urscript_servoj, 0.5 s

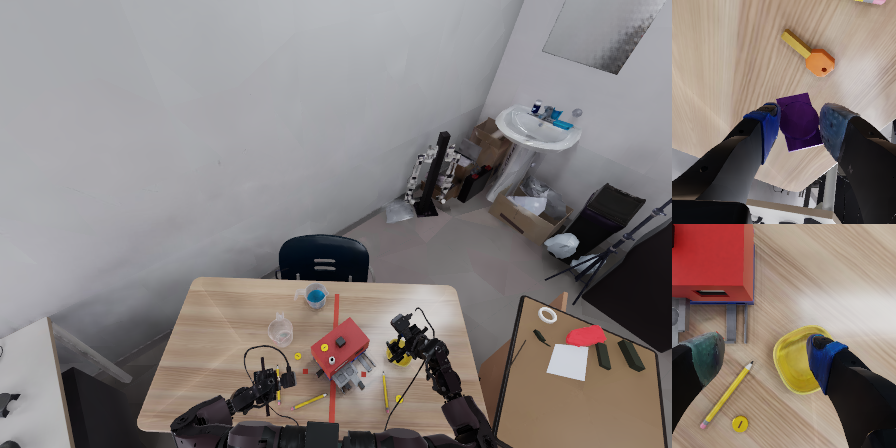R joints 25 59 -26 95 62 24 -44, 350 -198 211, 48 42 -77, 66 -75 1, 51. L joints -23 -57 55 111 -24 -20 78, 205 231 100, 17 25 -95, -93 -27 -24, 25. Camera -66 -15 1238, 67 3 -74, 5 -100 1
servoj([0.4284, 1.0319, -0.4598, 1.6527, 1.0854, 0.4178, -0.7696]) # right
rq_move(111) # right
servoj([-0.4009, -0.9894, 0.9638, 1.9328, -0.4196, -0.3568, 1.3540]) # left
rq_move(185) # left

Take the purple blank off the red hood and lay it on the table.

rq_move(113) # right
servoj([-0.3877, -0.9532, 1.2881, 1.5586, -0.1564, -0.5045, 1.3591]) # left
rq_move(255) # left
